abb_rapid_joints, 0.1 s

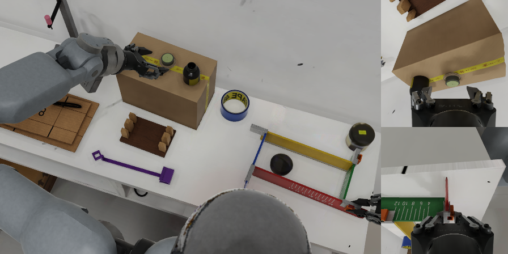R joints 0 26 -79 75 -137 -20 50, 419 -275 57, 4 71 -71, -100 6 0, 21. L joints -39 -9 100 -97 99 -21 -10, 578 353 233, 62 -35 -70, 50 87 1, 75. Camera -80 18 1300, 42 15 -90, 34 -94 0
T_ROB_R: MoveAbsJ [0.1,26.5,-78.6,74.5,-137.0,-19.8,50.4], vmax, fine, tool0;
T_ROB_R: g_MoveTo 21.2;
T_ROB_L: MoveAbsJ [-39.2,-9.3,99.5,-97.0,99.2,-21.1,-10.4], vmax, fine, tool0;
T_ROB_L: g_MoveTo 74.6;

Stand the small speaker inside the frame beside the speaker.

T_ROB_R: g_MoveTo 0.0;
T_ROB_L: MoveAbsJ [-39.2,-9.3,99.5,-95.5,99.7,-20.7,-11.9], vmax, fine, tool0;
T_ROB_L: g_MoveTo 74.9;
